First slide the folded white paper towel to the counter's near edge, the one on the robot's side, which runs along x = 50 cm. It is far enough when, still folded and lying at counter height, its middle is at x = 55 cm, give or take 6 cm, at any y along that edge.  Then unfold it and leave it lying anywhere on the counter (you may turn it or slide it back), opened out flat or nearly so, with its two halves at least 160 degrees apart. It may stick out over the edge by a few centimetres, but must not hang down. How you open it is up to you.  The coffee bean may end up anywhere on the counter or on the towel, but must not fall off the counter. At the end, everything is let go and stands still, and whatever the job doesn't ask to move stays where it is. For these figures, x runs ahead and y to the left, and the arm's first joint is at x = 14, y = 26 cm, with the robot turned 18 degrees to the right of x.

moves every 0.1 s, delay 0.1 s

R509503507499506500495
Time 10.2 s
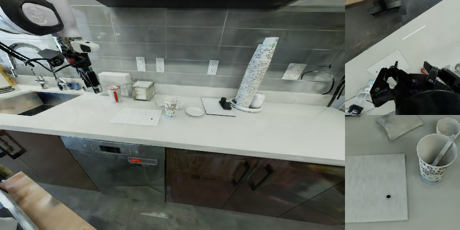C532 R402549374498599514420490559087e375449254

R517507514498511501495
R527512523498518501490
R536514532497521500494
R534513533497519500495
R534515535497519500494
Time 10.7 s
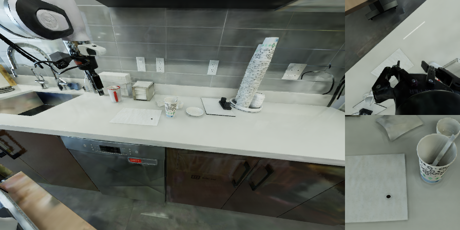C532 R408552378498599512430490571075e378450260

R534517537497520500494
R532515534497518500495
R533517535497519500494
R534519536497520500494
R532517533498519500500
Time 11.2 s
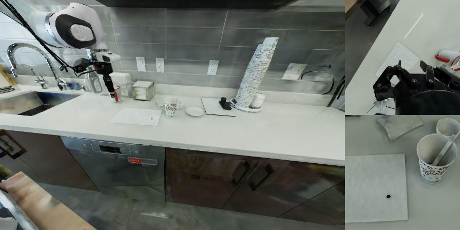C532 R418559387499600509448492585065e384452274

R533520534498520500493
R535522534497521500493
R532520531497519500495
R532523531497520500494
R532526530497522500494
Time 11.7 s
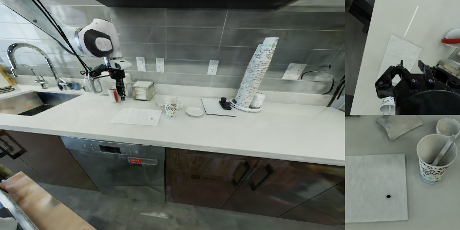C532 R428567396500600506470494595055e392456287

R528521525497519500495
R527525524496520500500
R525525523496520500500
R521521520496518499500
R516521516496513499500
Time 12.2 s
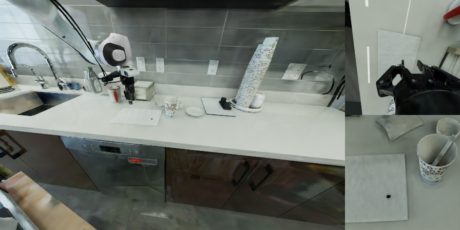C532 R436577403499600503494497600050e398463298

R512519513497509499500
R510517510497506499500
R509514508498504499500
R509511508499503498500
R508509508499503498500
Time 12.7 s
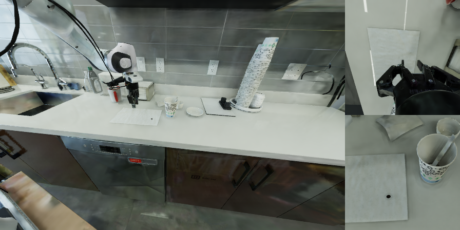C532 R439585406498600501503499600050e401468304

R508507508499503498500
R508507508500503498500
R508507508500503498500
R508506508500503498500
R507504508500502498500
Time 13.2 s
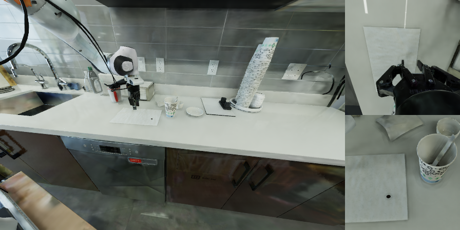C532 R440588406498600500505501600050e402470306

R507501507
R506499507
R506498506
R505498506
R505499506
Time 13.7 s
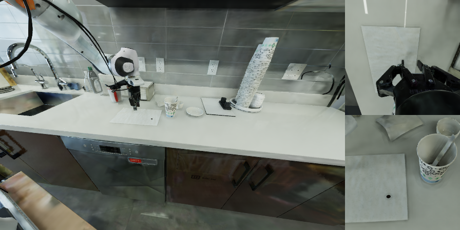C532 R440589407498600500506501600050e402471307

R505499505
R503500504
R502500502
hold
hold
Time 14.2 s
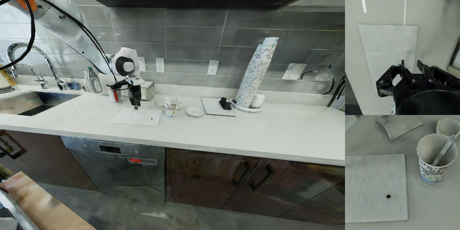C532 R441589409500600500507500600050e402472308

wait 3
R500503500
R500506500
R500508501
R500510502
R500510503
R500510503
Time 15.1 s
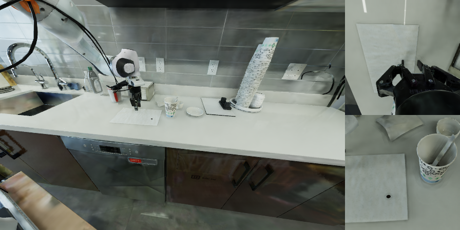C532 R441591408499600499507501600050e402473309

R500510503
R501511503
R501511502
R500500500
hold
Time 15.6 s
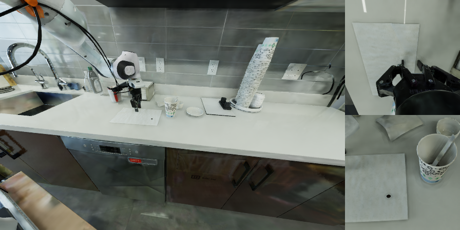C532 R441593409500600499507501600050e403474310

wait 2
R500498500500500500460
R500496500500500500460
R500497499500500500460
R499499498499500500462
R498499497499500500470
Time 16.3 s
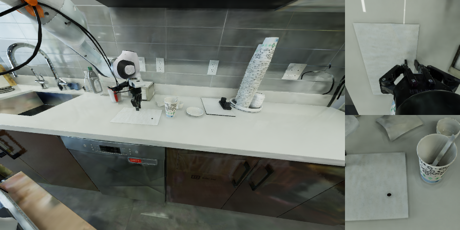C532 R442592410500600500507500600030e403474310

R498499497499500500469
R499499497499500501469
R499499497
R499499497
R499499497
R499499497
R499499497
R499499498
R499499498
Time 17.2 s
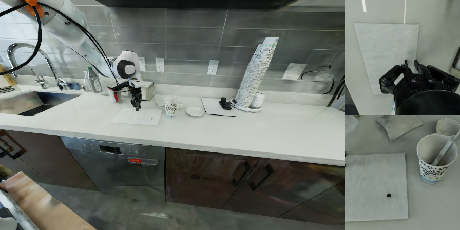C532 R442592409500600499507501600030e403474310

hold
R496498491500498500490
R493497483501496500490
R484497471501490500490
R477497462501484500490
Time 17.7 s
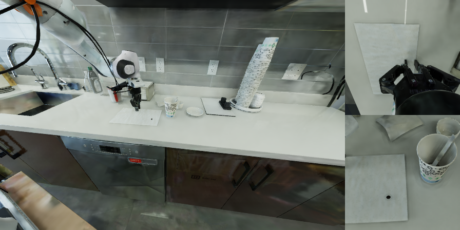C532 R441592407499600498506502600030e402473309

R476498464502483500490
R471498463503480500490
R467498463503477500490
R473498471503481499490
R471498471503479499490
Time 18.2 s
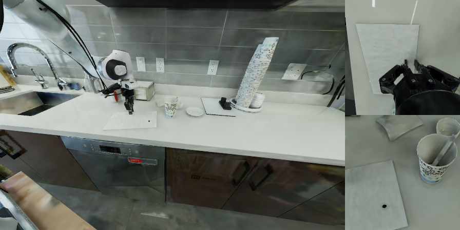C532 R432592396498600497486503599030e399466301

R469498471504477499490
R466498470504473499490
R464498468504472499490
R464497468503471499490
R465497469503471498490
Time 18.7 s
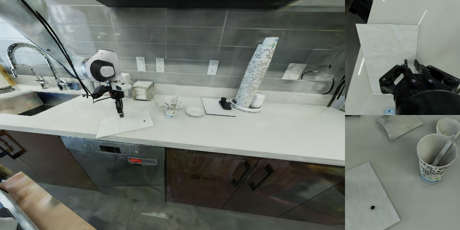C532 R420592386498600496459502591030e394460294

R467497471504471498490
R468497472504470498490
R469497473504470499490
R470496475504470499490
R470496476504471499490
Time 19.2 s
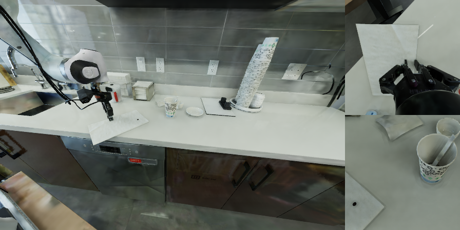C532 R408592375499600496430502572030e389456286

R470496478504471499490
R470496479504471500490
R471496481503472501490
R479497487503480501490
R482497489503481501490
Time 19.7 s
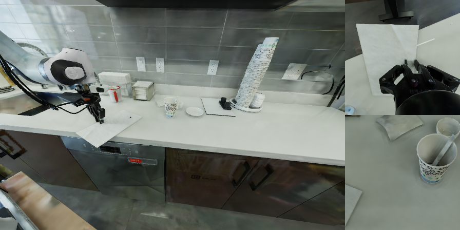C532 R398592367500600494410502544030e384453280

R483497491503482501490
R483498492502483501490
R486498494502487501490
R487498494502488501490
R488498494502488501490
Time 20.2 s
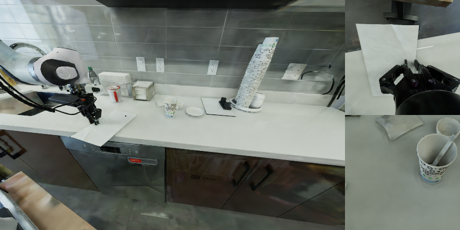C532 R393592363500600494404502527030e382452277

R488497494502488501490
R487497494502488501490
R487497494501488501490
R489497495501490501490
R491497496502493501490
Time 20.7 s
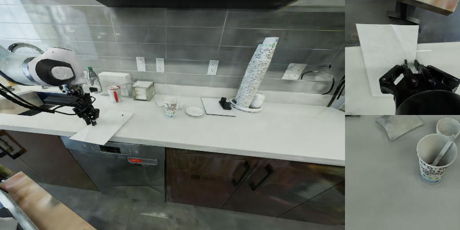C532 R391592362500600493401502515030e381452275

R494497497502495501490
R495498498502497501490
R495498499502497501490
R495498500502498501490
R496498500
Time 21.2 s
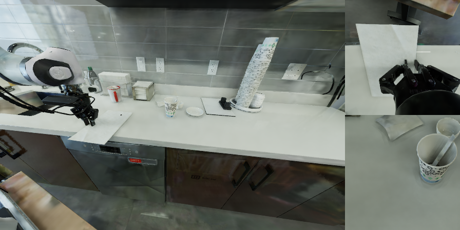C532 R389592361500600493401501511030e380451275

R498498501
R499499502
R500500502
R500501502
hold
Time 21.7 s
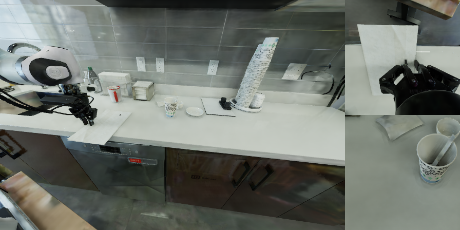C532 R388591360500600494401500510030e380451273

hold
hold
hold
R502490503500500502490
R504479504500500504490
R512462509501500509490
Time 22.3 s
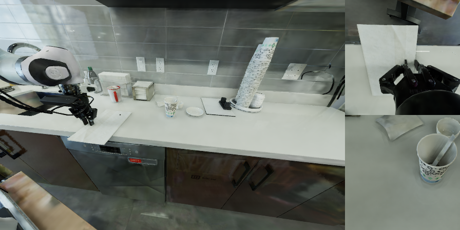C532 R388591361499600495401499510030e379451272

R520448511500500512490
R530440513500500516490
R536439514500499518490
R541444513501499520490
R545451513501499521490
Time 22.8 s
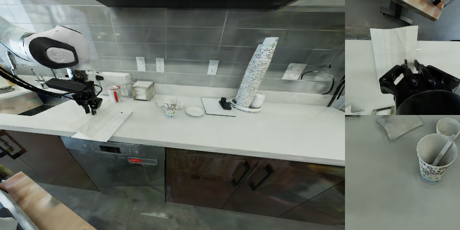C532 R396574365482598498402483511030e380450267

R546461511500499520490
R546469510499499518490
R540478510498499516490
R541488509498498515490
R545494507498498516490
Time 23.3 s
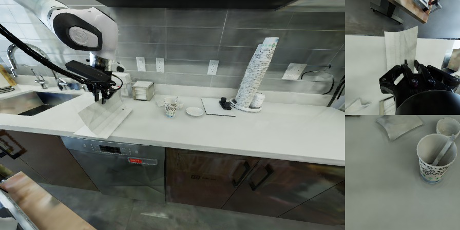C532 R411559367462592502408462509030e385450268

R544498505498499515490
R548500503498499514490
R550501501498499514490
R546501501498499513490
R548503500498499512490
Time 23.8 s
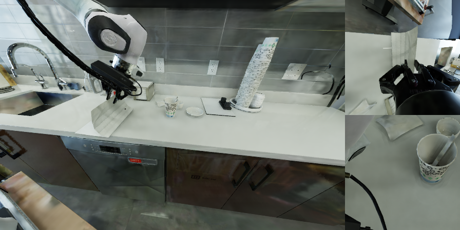C532 R426557367447585503415447508030e394454277

R550506500498499510490
R547507499498499509490
R547512499498499507490
R548517498497498507490
R544518498497498506490
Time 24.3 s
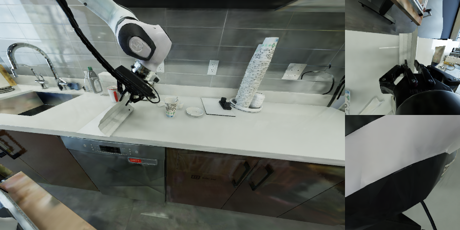C532 R441559366439579504421439507030e404459285

R545522498497499505490
R546524497497499504490
R543523497497499503490
R543525496497499503490
R542526496496499502490
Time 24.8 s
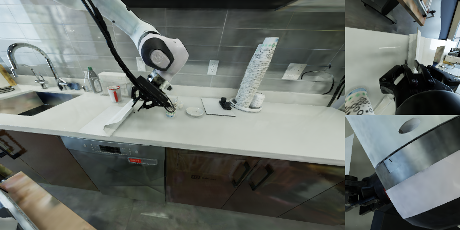C532 R455567365437578504423437507030e414466292

R539526495496499502490
R530520495496499502490
R526518495496498502490
R523515495496498501490
R522514495496498501490
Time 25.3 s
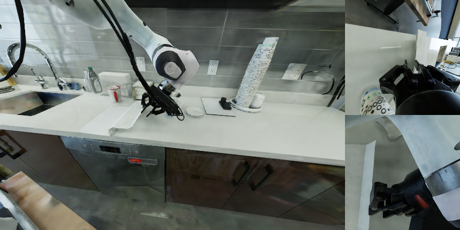C532 R466574365436577505423436507030e422473296

R520513493496498501490
R518512492496499501490
R517512492496499501490
R516511492496499501490
R515510492496498501490
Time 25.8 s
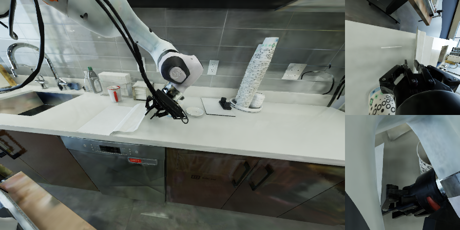C532 R470578365437577505423436507030e425477298

R514510492496498501490
R513508492496498501490
R511507492496499501490
R509505492495499501490
R507504492495499501490
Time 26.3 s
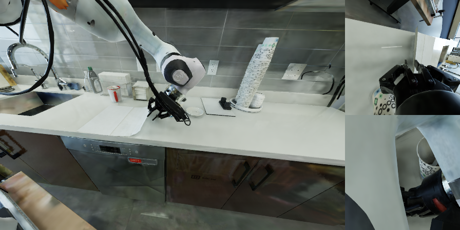C532 R472580365437577505423436506030e427479298

R506503492495498501490
R506503492495499501490
R506504493496499501490
R505504495496499500490
R503503497
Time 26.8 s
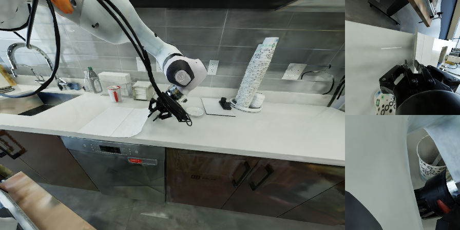C532 R474580364436576503424435507030e428481299

hold
hold
R499498501
R498498500
R498499500
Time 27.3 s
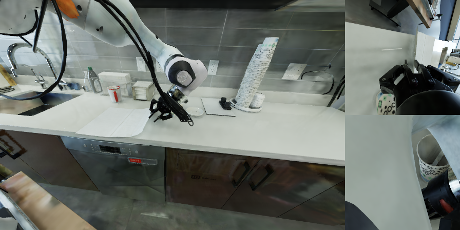C532 R475581363436577501424436508030e429483300

R498499500
hold
hold
hold
hold
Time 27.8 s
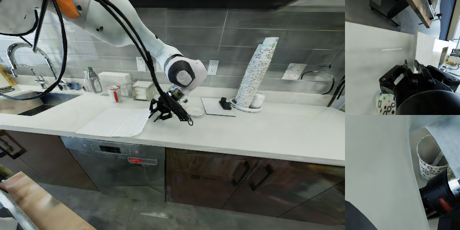C532 R474581364436577501424436508030e429483300

hold
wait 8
R500501499501500500515
R500501500501500500515
R501501500501500500515
R501501501501500500509
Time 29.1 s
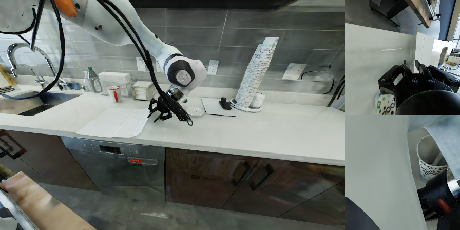C532 R474581363435576501424436508040e428482300

hold
hold
hold
hold
hold
